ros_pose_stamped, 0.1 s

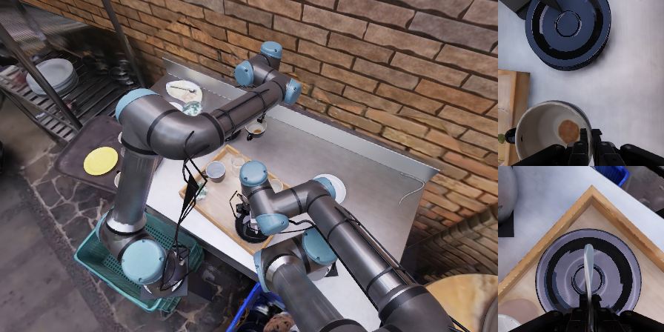R 158 -77 77, 0 -1 -100, 2 100 -1, 8. L 567 -145 125, -15 12 -98, 77 -61 -19, 8. Camera -188 -47 1000, 51 -3 -86, -9 -100 -2
right_pose: {position: {x: 0.1577, y: -0.0774, z: 0.0767}, orientation: {x: -0.008, y: -1.000, z: 0.003, w: 0.001}}
right_gripper: {position: 0.0076}
left_pose: {position: {x: 0.5665, y: -0.1448, z: 0.1252}, orientation: {x: -0.895, y: -0.435, z: 0.039, w: 0.087}}
left_gripper: {position: 0.0080}

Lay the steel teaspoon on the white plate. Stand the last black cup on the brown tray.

right_pose: {position: {x: 0.1859, y: -0.1186, z: 0.1073}, orientation: {x: -0.005, y: -1.000, z: 0.002, w: 0.001}}
right_gripper: {position: 0.0002}
left_pose: {position: {x: 0.5743, y: -0.1003, z: 0.1651}, orientation: {x: -0.905, y: -0.416, z: 0.037, w: 0.087}}
left_gripper: {position: 0.0002}
